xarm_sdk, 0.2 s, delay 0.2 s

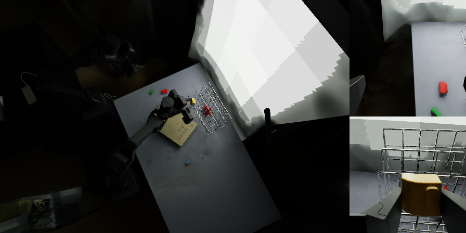R 518 -24 152, 93 10 -36, 11 -99 1, 27. L 352 249 280, 76 0 -64, -1 -100 0, 86. Camera 293 -323 1193, 11 24 -96, 91 -42 -1
right.set_servo_cartesian([518.5, -24.0, 151.5, 178.8, -69.0, 7.5])
right.set_gripper_position(270)
left.set_servo_cartesian([351.9, 249.1, 279.5, -179.9, -49.8, -0.4])
left.set_gripper_position(849)

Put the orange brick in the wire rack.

right.set_servo_cartesian([533.5, -23.7, 163.3, 180.1, -73.9, 4.8])
right.set_gripper_position(0)
left.set_servo_cartesian([351.9, 249.3, 279.6, -179.9, -50.0, -0.4])
